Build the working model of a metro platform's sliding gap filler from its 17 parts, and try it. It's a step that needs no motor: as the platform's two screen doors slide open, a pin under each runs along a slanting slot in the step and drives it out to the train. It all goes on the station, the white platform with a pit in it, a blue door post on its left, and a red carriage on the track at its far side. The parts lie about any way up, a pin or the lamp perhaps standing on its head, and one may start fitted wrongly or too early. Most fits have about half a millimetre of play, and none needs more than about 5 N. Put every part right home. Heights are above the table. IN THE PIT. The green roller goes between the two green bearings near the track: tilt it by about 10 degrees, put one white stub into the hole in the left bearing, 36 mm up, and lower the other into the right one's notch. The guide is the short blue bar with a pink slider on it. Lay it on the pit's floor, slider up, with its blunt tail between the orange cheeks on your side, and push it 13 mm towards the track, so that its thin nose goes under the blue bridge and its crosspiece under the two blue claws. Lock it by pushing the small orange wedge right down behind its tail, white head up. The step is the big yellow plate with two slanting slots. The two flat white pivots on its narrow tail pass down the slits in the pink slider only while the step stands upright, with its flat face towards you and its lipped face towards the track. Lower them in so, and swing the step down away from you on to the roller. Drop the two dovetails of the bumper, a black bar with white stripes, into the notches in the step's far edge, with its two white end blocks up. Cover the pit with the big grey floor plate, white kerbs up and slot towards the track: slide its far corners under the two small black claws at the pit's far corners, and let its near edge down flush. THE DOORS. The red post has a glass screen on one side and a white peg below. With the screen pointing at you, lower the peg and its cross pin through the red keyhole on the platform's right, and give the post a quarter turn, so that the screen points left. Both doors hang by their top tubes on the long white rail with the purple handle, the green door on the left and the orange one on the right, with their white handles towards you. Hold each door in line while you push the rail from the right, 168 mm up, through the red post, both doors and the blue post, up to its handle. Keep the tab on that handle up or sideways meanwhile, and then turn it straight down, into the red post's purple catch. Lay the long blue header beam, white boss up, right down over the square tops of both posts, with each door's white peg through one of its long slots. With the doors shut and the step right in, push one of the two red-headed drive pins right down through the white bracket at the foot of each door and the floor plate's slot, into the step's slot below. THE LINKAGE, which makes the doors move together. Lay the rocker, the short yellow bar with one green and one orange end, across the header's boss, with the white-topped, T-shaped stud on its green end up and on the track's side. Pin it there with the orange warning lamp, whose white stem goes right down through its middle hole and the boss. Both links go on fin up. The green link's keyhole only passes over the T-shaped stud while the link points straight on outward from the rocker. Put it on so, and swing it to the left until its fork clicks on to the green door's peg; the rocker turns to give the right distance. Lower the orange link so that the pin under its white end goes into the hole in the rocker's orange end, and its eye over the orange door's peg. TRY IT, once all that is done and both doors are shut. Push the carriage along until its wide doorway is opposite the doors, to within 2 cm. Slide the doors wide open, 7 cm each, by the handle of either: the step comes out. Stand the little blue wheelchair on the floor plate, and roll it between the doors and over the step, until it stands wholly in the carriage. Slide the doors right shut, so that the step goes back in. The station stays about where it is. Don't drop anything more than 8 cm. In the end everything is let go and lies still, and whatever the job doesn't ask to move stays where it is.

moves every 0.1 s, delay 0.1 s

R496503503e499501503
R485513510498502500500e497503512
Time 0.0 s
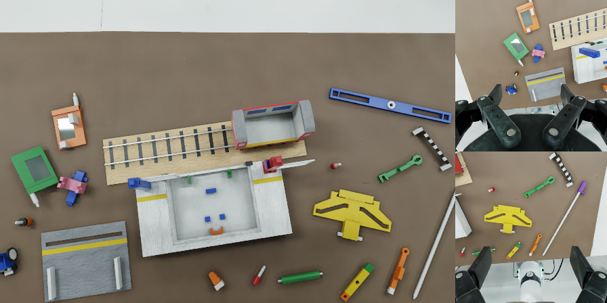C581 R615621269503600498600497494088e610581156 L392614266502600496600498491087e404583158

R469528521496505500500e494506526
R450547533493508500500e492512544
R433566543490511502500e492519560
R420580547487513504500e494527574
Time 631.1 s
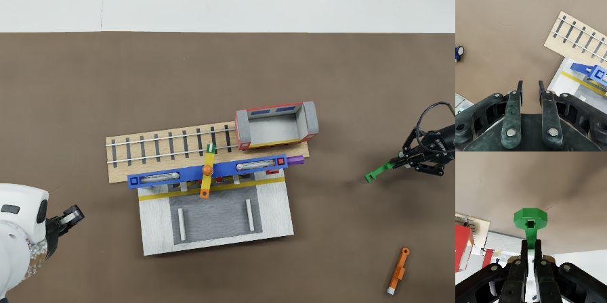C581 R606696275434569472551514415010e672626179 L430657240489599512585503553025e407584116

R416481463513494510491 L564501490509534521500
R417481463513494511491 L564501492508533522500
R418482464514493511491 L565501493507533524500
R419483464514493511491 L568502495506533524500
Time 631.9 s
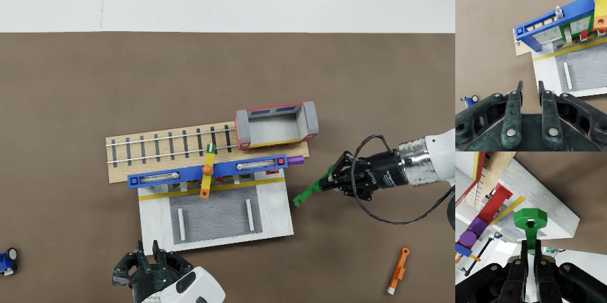C581 R553681260426565483557548433010e671621176 L471658231463581545588546490025e413584118

R413481469513493512491 L582501502497526528500
R413481470513493512491 L581501502496524527500
R415483470513493512491 L572503504495520523500
R418485471513493511491 L564505505495517519500
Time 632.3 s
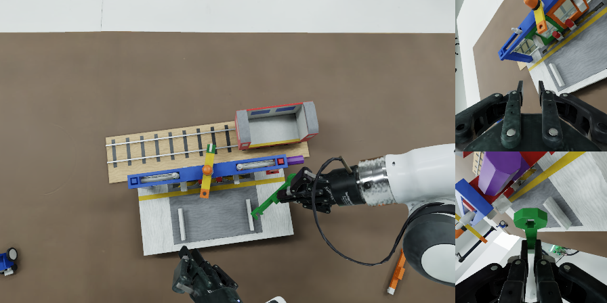C581 R530674254421560487556561444010e666620181 L488657228453570555568568472025e419582131

R429489474512494509491 L543513514495511513500
R439492477511495507491 L525520521496507509500
R457498483509496504491 L510521524497504505500
R471503488508498502491 L502518523498502502500
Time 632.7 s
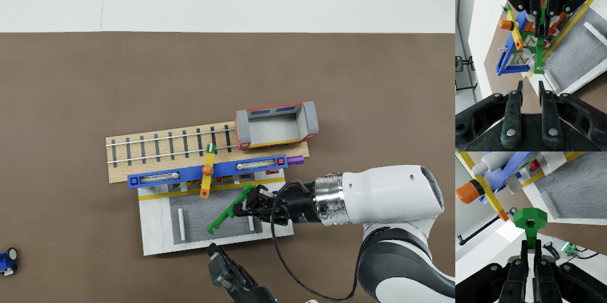C581 R505666246416552488552573456010e658620190 L498662231450565558553575461025e426583148

R487509494506499500491 L502509517
R498512498504500498491 L505503512
R504515500503500497491 L507500509
R505516500503501497491 L508500507
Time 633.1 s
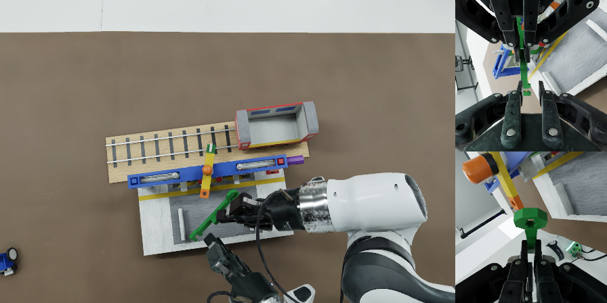C581 R500664244415551489550576458010e656620193 L497665234449565556552575460025e426584151

R505516500503501497491 L508500507
R505516500503501497491 L508500507
R505516500502501497491 L507501506
R505513499501501497491 L505502504
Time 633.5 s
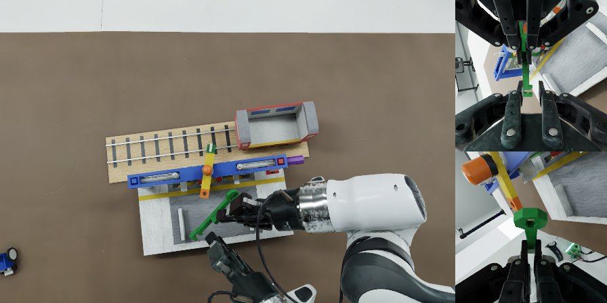C581 R500665244415551489551576460010e655619193 L498664234450565557552576460025e426584152

R504509500 L504502503
R503504500 L503502502
L503500501
L502500500
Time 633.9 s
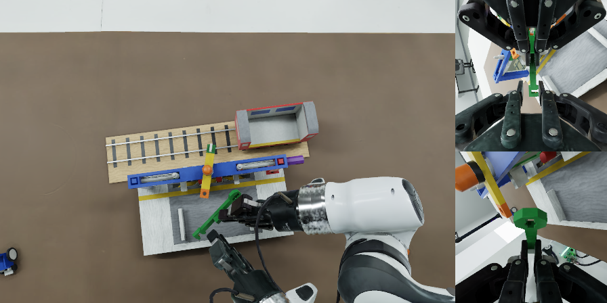C581 R501668244416554491553575460010e655617192 L498665235450565558551576459025e427584152

R499497499
R499497499
R499497499
R499497499 L499499499
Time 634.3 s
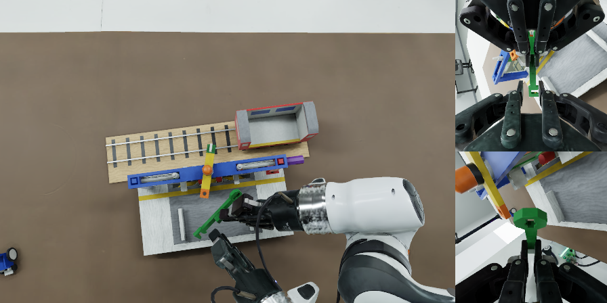C581 R502669244416554491553575460010e655617192 L499665236451565558552575459025e427584153

R499497499 L498499499
R499497499 L498499499
R499497499 L498499499
R499497499 L498499499
R499497499
R499497499
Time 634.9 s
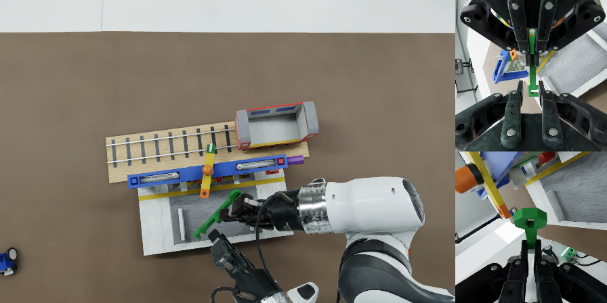C581 R502669244416554491552575460010e655617192 L499665236451565558552575460025e427584153

R499498499
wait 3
L496507506
L492514513500499499500
L489520517
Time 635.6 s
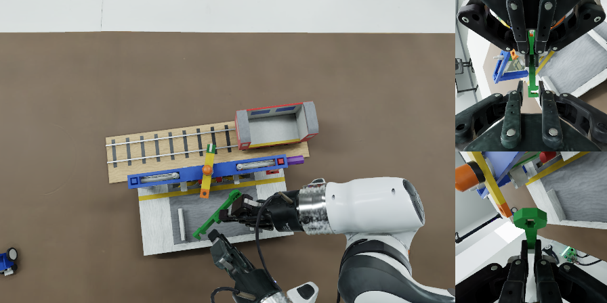C581 R501668244416554491552575460010e655617191 L499665236450565557552575460025e427584153

L487525520
L489525517
L491522514
L495515508
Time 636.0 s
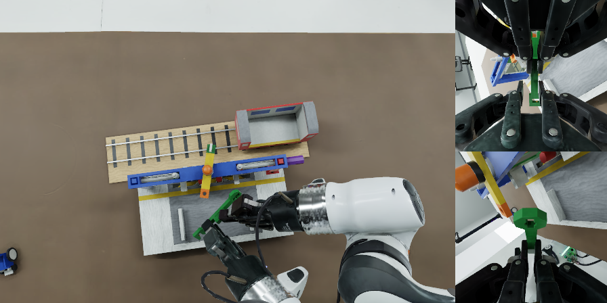C581 R501668244416554491552575460010e655617191 L495669241449565556553575461025e427585155

L497510505
L499506503
L500505502
L499505502
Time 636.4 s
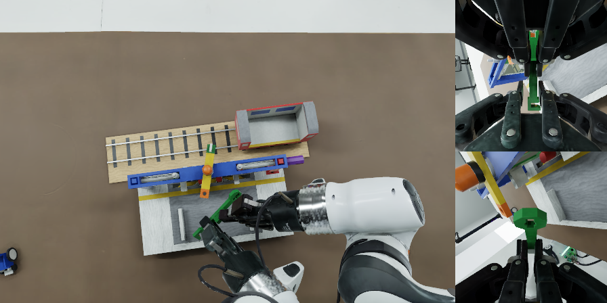C581 R501668244416554491552575460010e655617192 L494671242449566556553575460025e427585156

L499505502
L499505502
L498503501
hold
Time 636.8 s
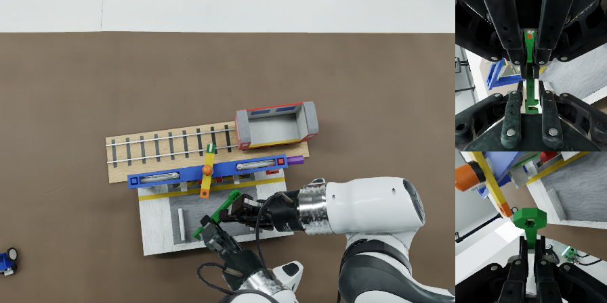C581 R501668244416553491552575460009e655617192 L494673242450566557553575460025e427585156

hold
L500497499
L500497499
L500497499
L499497499
L499497499
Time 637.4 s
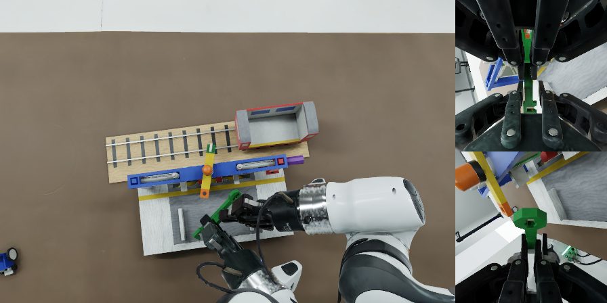C581 R501668244416553491552575460009e655617192 L494673242451566557553575460025e427585156

L499498500
hold
hold
hold
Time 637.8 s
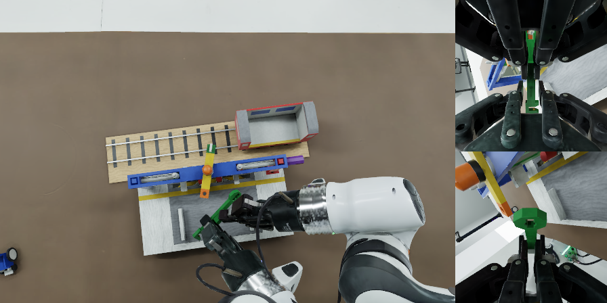C581 R501668244416553490552575460009e655617192 L494672242451565557553575460025e426585156

hold
L500500499500500500474
L500500499500500500474
L500500500500500500475
L500500500500500500487
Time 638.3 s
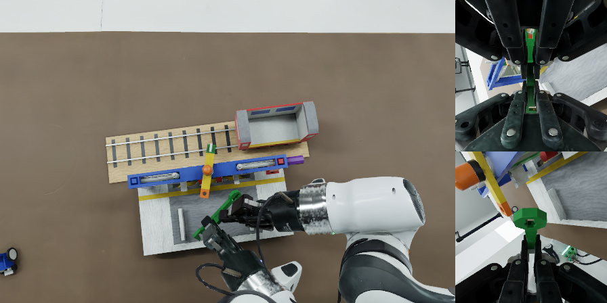C581 R501668244416553490552575460009e655617192 L494672242451565557553575460012e426585156

L500500500500500500488
L500500500500500500488
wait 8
R500500501501500500514
R500500501501500500513
R500500501501500500513
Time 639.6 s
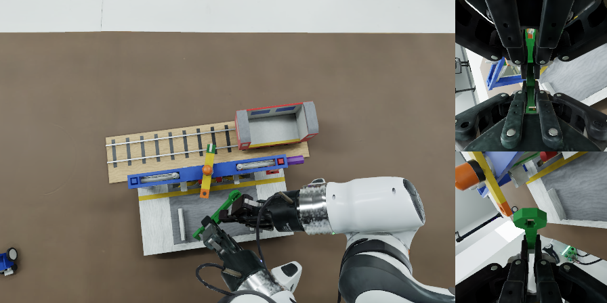C581 R501668244416553490552575460014e655617192 L494672242451565557553575460012e426585156

hold
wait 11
R510495501
R519489502
R539478504500500499500
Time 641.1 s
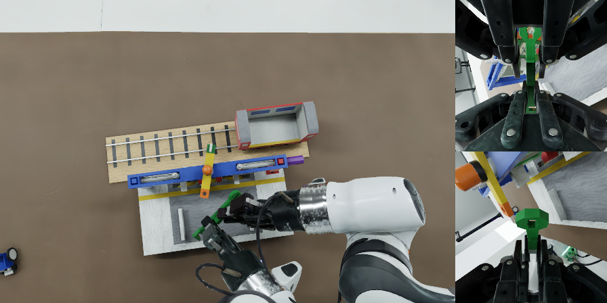C581 R502667245416553491552576460023e656617191 L494672242451565557553575460012e426585156

R557470504500499498500
R575472506500499491500 L501492506494505502490
R585478507500499485500 L501484512489511505490
R588487509501499478500 L502471524479521509490
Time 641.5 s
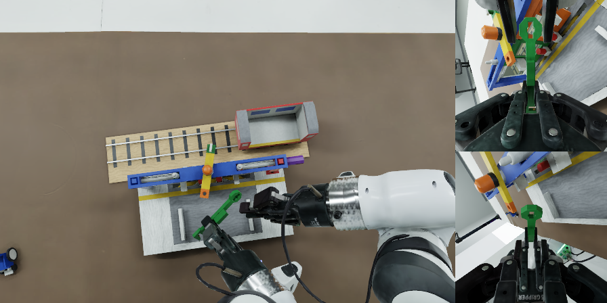C581 R519660248419559492557573461023e663616181 L494672243451566558549575456012e426584155

R586495510501500474500 L502461533471528512490
R584500512502501471500 L503459540466534514490
R582504514502502468500 L505461543463538514490
R582506516502503465500 L508472544463542513490
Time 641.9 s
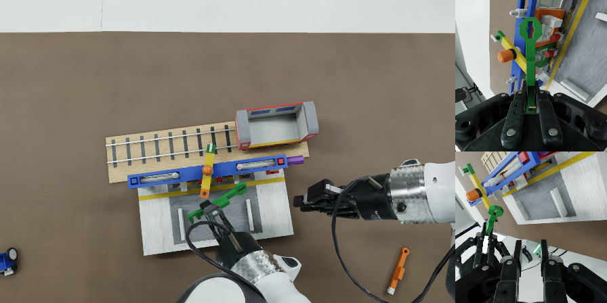C581 R542656251431572492570563465023e668613169 L493661252457573553524566429012e424584154

R583506517502503464500 L510481544463544512490
R584505517502503464500 L513491546463547510490
R585504517502503464500 L516499548463548509490
R585503517503502464500e459457478 L518505550464550506490
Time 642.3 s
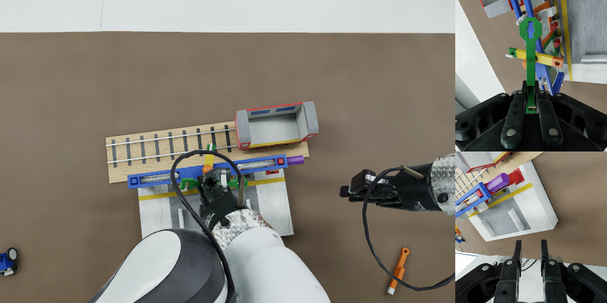C581 R566657257454589495584542466023e665606162 L492651264466583545477539411012e422584158

R586502516503502465500 L518509551465550504490
R578501513502501468500 L517511550467551503490
R570500511501501470500 L516511549468552501490
R554500507500501476500 L516513547470554499490
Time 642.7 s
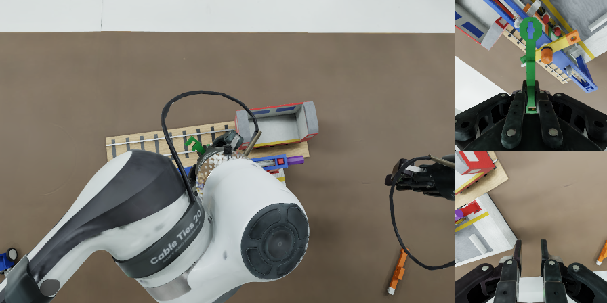C581 R589657262480598499592519466023e659599158 L494650278477591534431509428012e422589172

R541500504500501480500 L516515547471555497490
R527500501499501486500 L516518545473553495490
R517501499499501489500 L516520544475551493490
R512501497499501492500 L515525537478542492490
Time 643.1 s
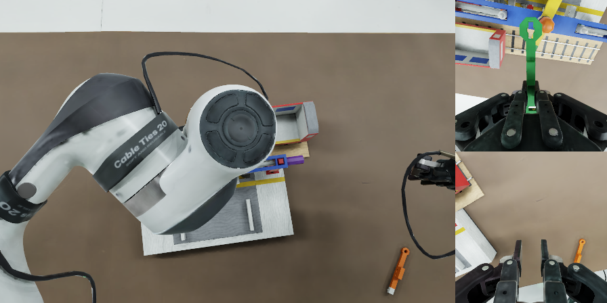C581 R600656265494600501594506466023e655596156 L495652293489597520402493482012e423600189

R510501497499501493500 L515530531481534491490
R509501496499501494500 L513535519486521493490
R508501496498501494500 L512536510490512494490
R507501496499500494500 L508528503493506496490
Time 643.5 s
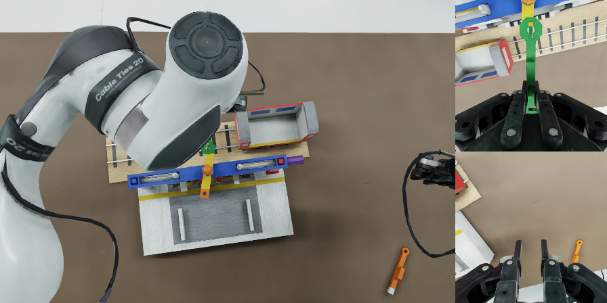C581 R601657265496600500594504465023e654595156 L497659300497599510401497510012e426610199

R504500497499500495500 L506518501495503497490
R501499499499500497500 L504511501496502497490
L503509501496502497490
L502509501496502497490
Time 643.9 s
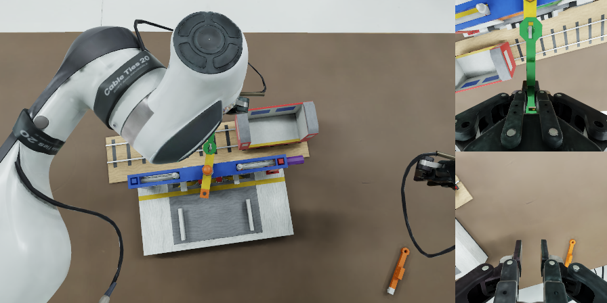C581 R602657264501600500594499465023e651593155 L498661300498600509401497511012e426612201

L501510502496501498490
R498499499 L501510502496501497490
R498500499500500503500 L502508502496501498490
R497501498 L502505500497500498490
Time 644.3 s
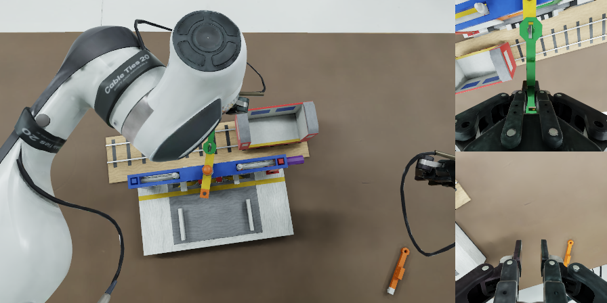C581 R603656264503600500594498465023e650592155 L498663301499600507401498513012e426613202

R496501498 L501501499
R496501498 L501499498
R496501499 L501497497
R497501499 L500497497
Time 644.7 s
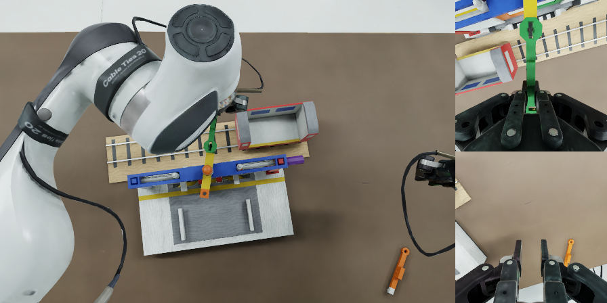C581 R603656264502600500594498465023e650592155 L498664301501600505401500513012e426615203

R497501499 L500498497
R498501500 L500499498
R498501500
R498501500
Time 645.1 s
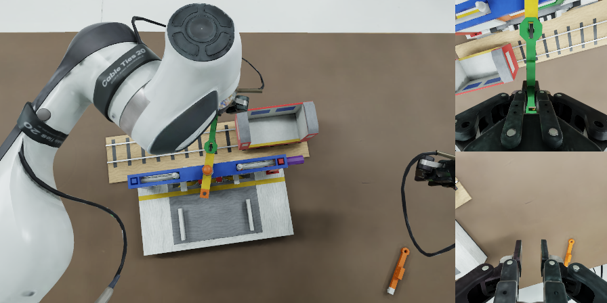C581 R603656264501600499594499465023e650592155 L499664301501600505401501513012e426615203

R498501500
R498501500 L498499499
R498501500 L498499499
L498499500
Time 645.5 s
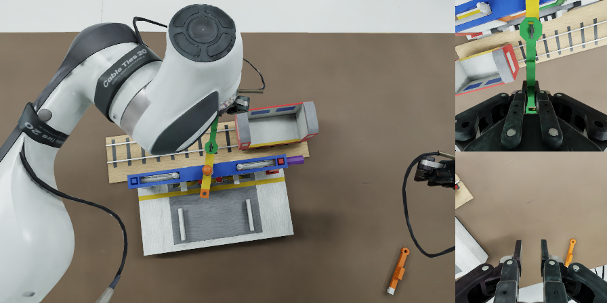C581 R602657264499600500594500465023e651593155 L499663301501600505401501513012e427615203

L498500500
hold
hold
hold
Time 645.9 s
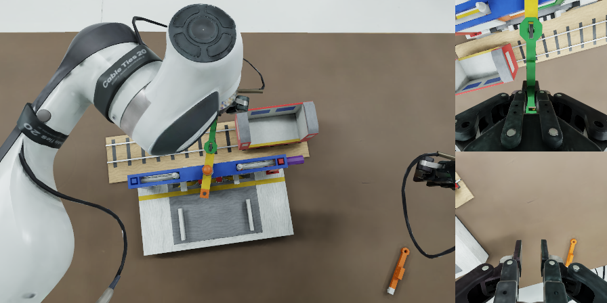C581 R602657264499600500594501465023e651593155 L499663301501600505401500513012e427615203

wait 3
L500503499
L500506499500500499490
L500506499
L499504500
L499503502
